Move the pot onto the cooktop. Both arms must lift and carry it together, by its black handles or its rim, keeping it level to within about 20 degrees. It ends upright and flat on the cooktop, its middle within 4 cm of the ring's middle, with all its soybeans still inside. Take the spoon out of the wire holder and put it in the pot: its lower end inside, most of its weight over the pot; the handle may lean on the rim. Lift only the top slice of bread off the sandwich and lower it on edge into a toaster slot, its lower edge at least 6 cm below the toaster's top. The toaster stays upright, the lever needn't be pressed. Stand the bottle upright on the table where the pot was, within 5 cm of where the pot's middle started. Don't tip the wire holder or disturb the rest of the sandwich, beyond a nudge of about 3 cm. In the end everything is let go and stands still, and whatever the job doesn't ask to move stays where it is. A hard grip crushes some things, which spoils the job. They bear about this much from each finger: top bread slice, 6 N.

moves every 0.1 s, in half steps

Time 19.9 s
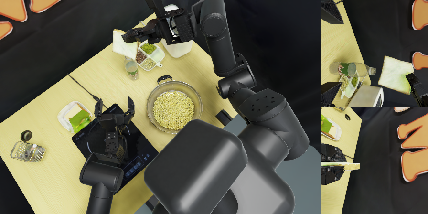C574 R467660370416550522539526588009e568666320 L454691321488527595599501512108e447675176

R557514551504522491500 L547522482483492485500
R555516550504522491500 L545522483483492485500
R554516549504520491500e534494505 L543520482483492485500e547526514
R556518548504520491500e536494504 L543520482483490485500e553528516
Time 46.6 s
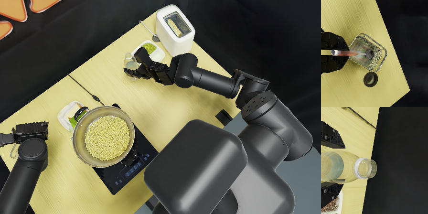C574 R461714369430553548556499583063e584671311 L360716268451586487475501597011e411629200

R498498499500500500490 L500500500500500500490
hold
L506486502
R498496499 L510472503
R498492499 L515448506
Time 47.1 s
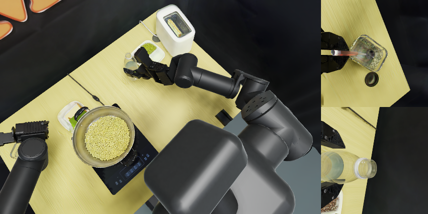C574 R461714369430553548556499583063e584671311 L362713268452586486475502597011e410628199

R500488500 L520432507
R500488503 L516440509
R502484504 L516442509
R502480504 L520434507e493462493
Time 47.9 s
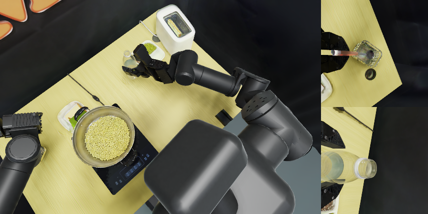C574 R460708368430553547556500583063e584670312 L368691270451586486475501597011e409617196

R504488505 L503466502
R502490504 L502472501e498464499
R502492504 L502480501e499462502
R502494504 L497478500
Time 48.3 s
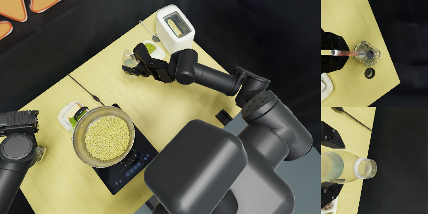C574 R460707368430553547556500583063e584670312 L368686271452586487475501597011e408612196

R502496504 L500484500
R504496505 L501488498
R504494505 L501488498e500468503
R504494505 L500486500e502462504
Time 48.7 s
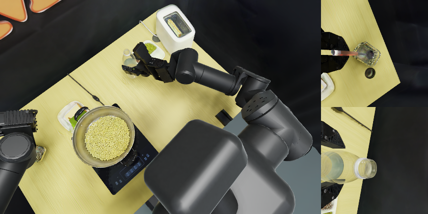C574 R460706369430553547556500583063e584670312 L369685271452587487475501597011e408609197

R502494504 L497480500
R502498504 L497490500
R502498504
R503498502 Le502486501
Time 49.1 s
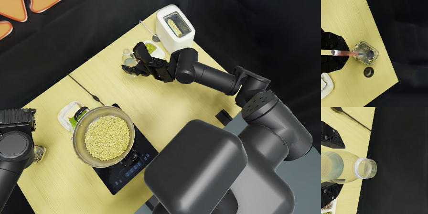C574 R460705369430553547556500583063e584670313 L369683271452586487475501597011e409607197

R503500502 Le502486501
L498496499
hold
hold
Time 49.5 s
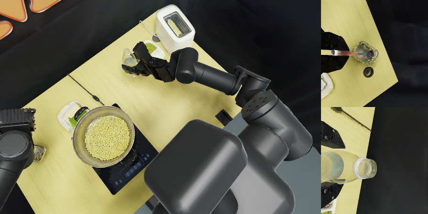C574 R461705369430553548556499583063e584670313 L368682271451586487475501597011e409605197

hold
hold
hold
hold
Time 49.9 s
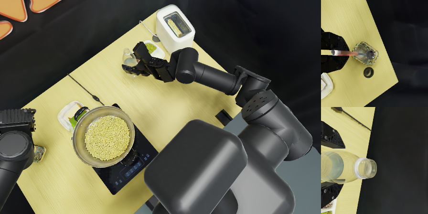C574 R461705369430553548556499583063e584670313 L368683271451586487475501597011e409605197

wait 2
R504500498 L504500501502506501490
R506500495 L510500500503510502490
R512498487500498500490 L518502496504520505490
R517498480 L525502496505528506490e502486457
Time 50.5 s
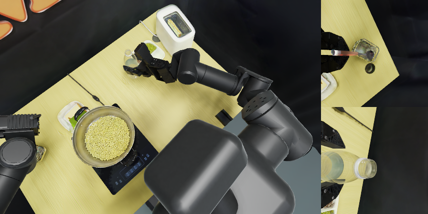C574 R463705367430553547555499583063e587669312 L371683271448585495485497599011e409605192

R526500474500496500490 L532504493505534506490e504486446
R531500468 L532500493507536507490
R537502463499496502490 L536502491507536507490
R539502459499496502490 L537504493507536507490
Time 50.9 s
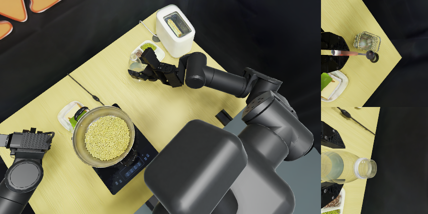C574 R469705361428553546553499585063e595668310 L378683271444582514512492599011e410605180

R543504457498494499490 L537504493507538507490
R543502457 L537504493507538507490
R543502457500496500490e550490472 L537504493507536507490
R542504456500496500490e550488469 L536504494507536507490
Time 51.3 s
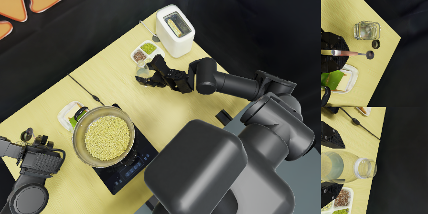C574 R477705353427553543551499586063e605665306 L386683271446577534540488591011e414608167

R543504457500496500490 L535504493507536507490
R543504457500494500490 L536504491507536507490
R545506456498494499490 L536504491507536507490
R545506456 L535504493507536507490
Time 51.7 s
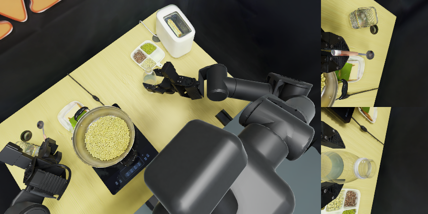C574 R485706346426553541548499588063e614660302 L393684271452572550561487578011e419613156

R543504457500496500490 L533502492509536509490
R543504457500494500490 L533502492509536509490
R545506456498494499490e545468468 L533504492507534507490
R545504456e542468466 L535502493506534509490
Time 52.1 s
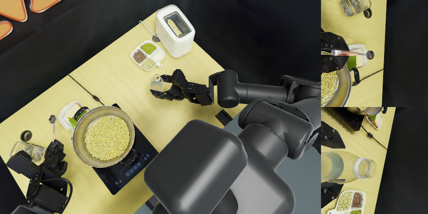C574 R494706337424553539545499589063e624652297 L401684270465565568583487555011e427618145

R545504456498496499490 L537508493506536509490
R545506456 L543518492507536507490e528502471
R543506457498496499490 L550530489507534507490e525498476
R542508456498496499490 L558542485505534506490
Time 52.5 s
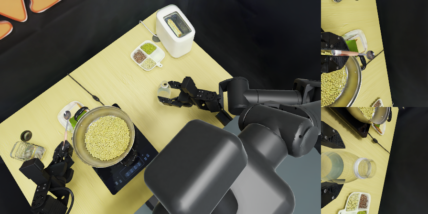C574 R502706329423553537543499590063e631645292 L411687270481558579595491529011e433620140

R538512461e529470464 L562546486505536506490
R537514463498496499490e524474463 L561546487505536506490
R532514469 L558550485505534506490
R529518474 L558550485505534506490
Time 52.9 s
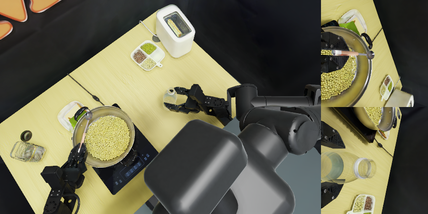C574 R509708323423553535540499591063e635640287 L424694268500553585600497502011e434620139

R522520479 L557558487504530505490
R519524481 L549562486504526505490
R511516488 L530544490499514502490
R507512490 L515544489497504500490
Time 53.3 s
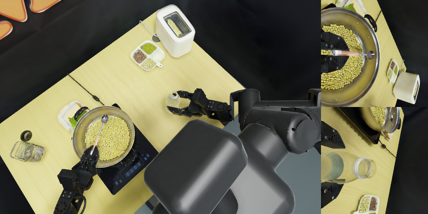C574 R512711321423553535541499591063e637638285 L433703267511551585599500487011e429620143

R505508494 L511544495
R505510494 L516552492498504499490
R504508495 L512538494
R501506496 L506532492
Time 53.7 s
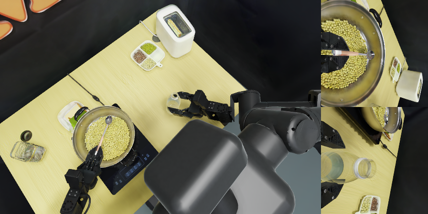C574 R513713320423553535541499591063e637638284 L435710267513550586599500485011e424620150

R501506496 L505528494
R501504498 L504526495
L502522494
R500502500 L501520496
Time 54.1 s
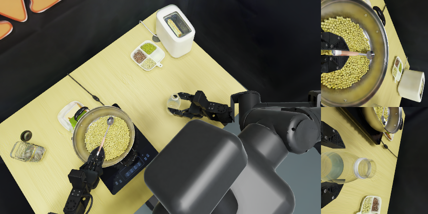C574 R513714319423553535541499591063e637639284 L436714267513550585599500485011e421620154

L501518496
L501514496e500508500
R498500499 L499514494e501508498
R498502499 L498516496
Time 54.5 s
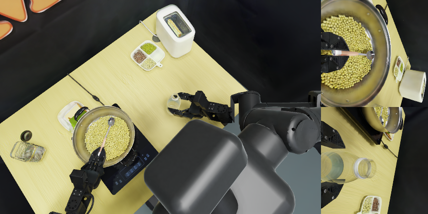C574 R513714319423553535541499591063e637639283 L436716266513551585599500485011e421621155

L498512496
L498506499
L497504498
L497502498
L497502498
L497502498
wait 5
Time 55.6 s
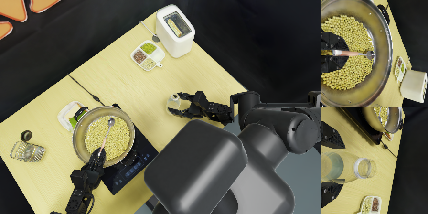C574 R513714319423553535541499591063e637639283 L436717266513551585599500485011e420622156

R500502500500500500538 L500502500500500500522
R500502500500500500538 L500500500500500500522
R500498500500500500531 L502500501500500500519
R499496502500500500514 L502500501500500500507
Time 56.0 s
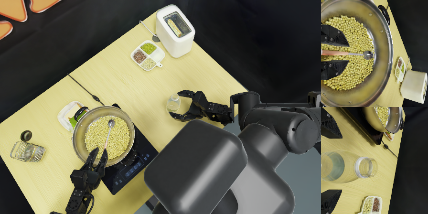C574 R513715319423553535541500591098e637639283 L435717266513551585599500486031e420622156

hold
hold
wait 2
R505494496 L501494498
R512490494 L501486496
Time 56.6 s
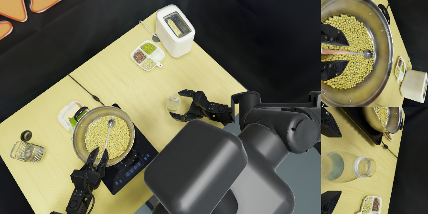C574 R514714319423553535541499591100e637637283 L436717266513551585599499485031e421621154

R527478487 L496468492
R540470482 L494454491
R548458478 L492438494
R552452476 L492428497
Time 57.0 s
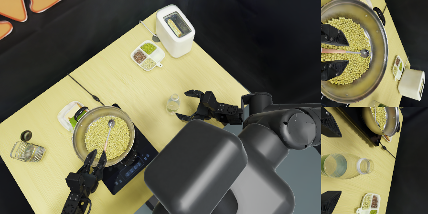C574 R521706316422553535540499591100e641627279 L436708263514552584599499485031e428620144

R544446480 L493422503
R536446484 L495424504
R520456492 L495442504
R511468498 L495462504e515490486
